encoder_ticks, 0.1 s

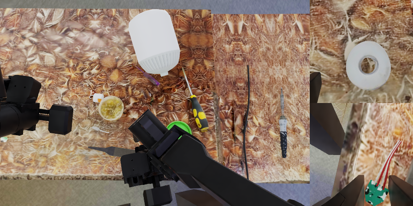R joints 34 93 45 -26 -22 -53, 213 -5 21, -1 45 -89, 100 0 -1, 14. L joints -2 97 68 -37 8 16, 389 195 99, 39 -15 -91, -34 -94 1, 74. Camera 172 -36 636, 33 -7 -94, -20 -98 0
2439,3108,2555,1757,1796,1449,14,2031,3153,2820,1623,2140,2235,74

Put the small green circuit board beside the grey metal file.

2439,3111,2550,1766,1799,1452,0,2031,3153,2820,1623,2140,2235,74
